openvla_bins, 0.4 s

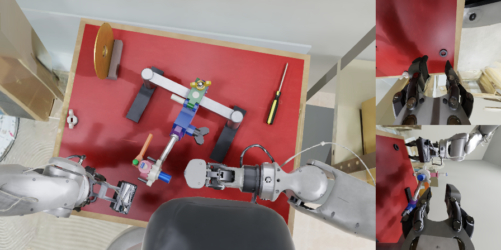R 2 103 1038, -100 -8 2, -1 -17 -99, 35. L -233 155 1179, 5 15 99, -31 94 -13, 38. Camera 1255, 0 -17 -99

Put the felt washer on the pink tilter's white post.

129 127 128 129 128 129 77 125 135 138 126 122 118 81
